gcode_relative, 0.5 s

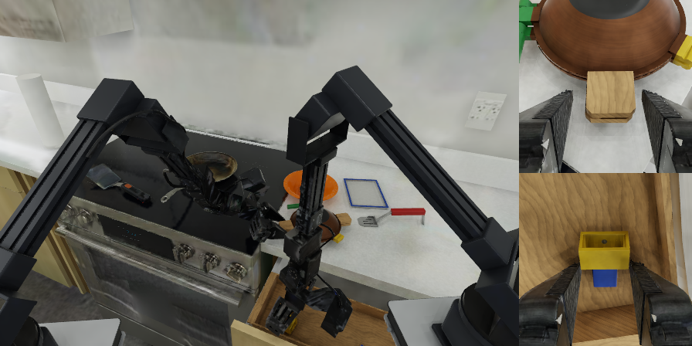R 224 -70 -79, 8 10 -99, -77 64 0, 37. L 412 -96 32, 9 -86 -51, -99 -11 0, 53. Camera -186 16 596, 84 -6 -54, -8 -100 0

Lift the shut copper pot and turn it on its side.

T1 G91 G1 X-0.1 Y-0.7 Z0.1 A0.0 B0.0 C0.0 S35.8
T2 G91 G1 X-0.7 Y0.7 Z-0.9 A0.2 B0.2 C0.2 S54.0
